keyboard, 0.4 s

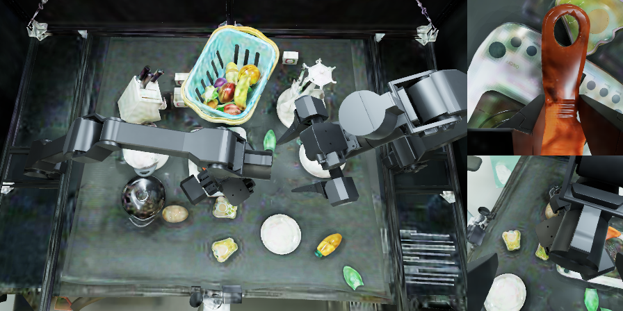R 98 572 157, -72 67 -19, -26 -1 96, 86. L -36 808 185, -3 100 0, -83 -2 -56, 19. Camera 878, -1 96 29, 100 1 0

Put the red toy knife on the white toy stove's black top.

L> f2 x19
